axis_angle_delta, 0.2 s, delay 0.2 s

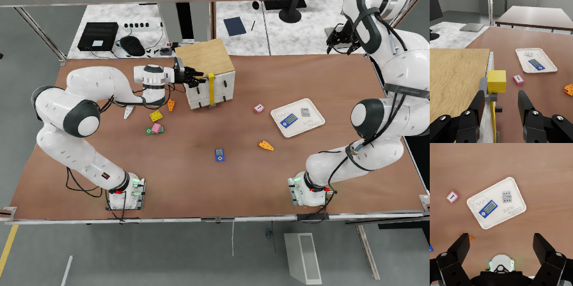R 501 -577 484, -3 0 -100, -10 -100 0, 88. L 513 69 323, 25 -90 -37, -96 -28 1, 46. Camera -274 -8 1192, 41 1 -91, -1 -100 -2

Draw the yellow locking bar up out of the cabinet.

left position: 0.6 -0.7 0.4; rotation: -0.73 -0.68 0.02 1.4; gripper: 4.6
